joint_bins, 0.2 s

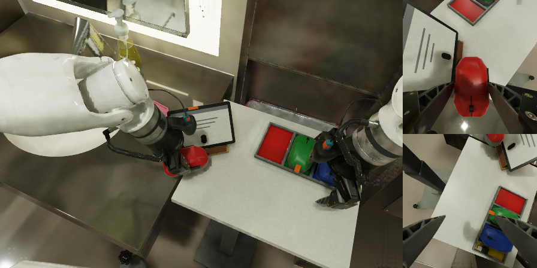R joints 45 -24 -43 -100 33 16 79, 389 -254 137, 1 28 -96, 99 13 5, 85. L joints -36 -55 44 -104 -97 41 -18, 435 40 69, 14 -34 -93, -92 -40 1, 62. Camera 85 -56 705, 56 8 -83, 15 -99 0

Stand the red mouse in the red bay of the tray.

143 129 114 120 123 133 126 255 133 118 119 135 109 135 145 61
